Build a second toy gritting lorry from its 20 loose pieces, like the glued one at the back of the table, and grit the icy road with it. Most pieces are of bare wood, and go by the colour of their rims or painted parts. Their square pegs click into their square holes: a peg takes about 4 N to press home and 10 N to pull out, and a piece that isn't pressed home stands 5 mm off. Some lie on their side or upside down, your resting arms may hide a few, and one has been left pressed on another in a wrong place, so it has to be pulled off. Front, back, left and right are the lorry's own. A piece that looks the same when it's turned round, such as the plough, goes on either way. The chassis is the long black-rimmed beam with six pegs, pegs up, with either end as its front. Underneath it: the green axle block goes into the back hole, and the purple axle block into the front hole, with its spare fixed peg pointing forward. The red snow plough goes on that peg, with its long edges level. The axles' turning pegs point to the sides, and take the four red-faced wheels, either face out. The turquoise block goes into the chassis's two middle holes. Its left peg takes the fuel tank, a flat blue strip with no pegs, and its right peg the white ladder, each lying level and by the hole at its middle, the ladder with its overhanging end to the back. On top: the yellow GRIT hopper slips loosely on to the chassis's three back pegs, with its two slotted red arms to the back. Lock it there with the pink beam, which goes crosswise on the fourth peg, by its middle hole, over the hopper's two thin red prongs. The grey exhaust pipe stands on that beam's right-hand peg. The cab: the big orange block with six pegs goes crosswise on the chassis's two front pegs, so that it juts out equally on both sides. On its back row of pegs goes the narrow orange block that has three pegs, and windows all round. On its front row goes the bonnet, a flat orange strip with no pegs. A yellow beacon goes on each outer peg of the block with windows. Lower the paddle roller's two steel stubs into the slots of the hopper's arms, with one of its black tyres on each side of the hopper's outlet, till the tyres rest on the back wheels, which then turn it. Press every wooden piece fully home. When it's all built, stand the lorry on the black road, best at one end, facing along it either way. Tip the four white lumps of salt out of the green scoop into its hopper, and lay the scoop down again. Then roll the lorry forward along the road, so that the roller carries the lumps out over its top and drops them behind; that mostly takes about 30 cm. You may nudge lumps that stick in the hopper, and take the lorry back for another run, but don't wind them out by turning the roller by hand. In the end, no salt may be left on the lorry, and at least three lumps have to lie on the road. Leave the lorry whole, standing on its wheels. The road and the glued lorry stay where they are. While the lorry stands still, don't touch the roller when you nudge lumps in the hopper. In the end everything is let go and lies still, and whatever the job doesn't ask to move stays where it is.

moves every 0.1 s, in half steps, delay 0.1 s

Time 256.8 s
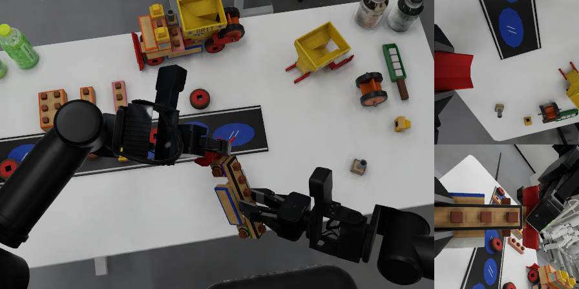C572 R512738301414535537550548572031e633680254 L500724324561579509579441483044e415675261

R502504498 L500500500500500500511
R502504498 L498496500500500500509
R499492506 L497494491
R511494510493502503490 L482474487
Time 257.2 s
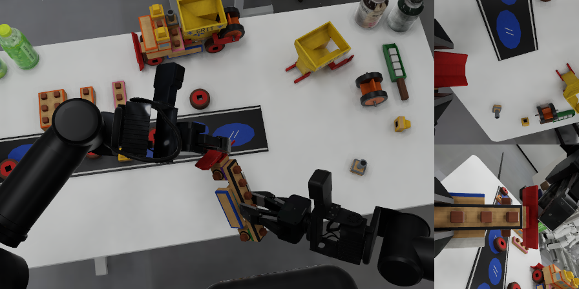C572 R513740300414536536550548572031e633679253 L499723325561579510579441484053e414674261

R520498513485502504490 L468454485
R528502515481502503490 L459446489
R528500517481502503490 L457446489
R527502519484504501490 L469490513511498508500
